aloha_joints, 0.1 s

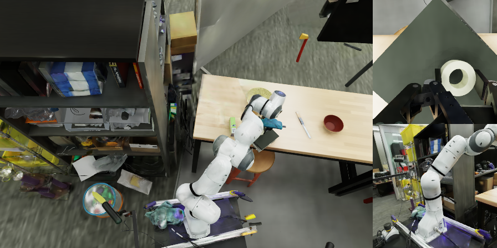R joints -48 43 -4 -69 -2 97 -30, 415 -536 86, -26 14 -96, 36 93 4, 45. Camera -170 107 1564, 44 -9 -89, -17 -98 1
[-0.830, 0.744, -0.071, -1.210, -0.044, 1.700, -0.518, 0.51]

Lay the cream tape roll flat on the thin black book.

[-0.843, 0.786, -0.065, -1.189, -0.012, 1.727, -0.537, 0.05]
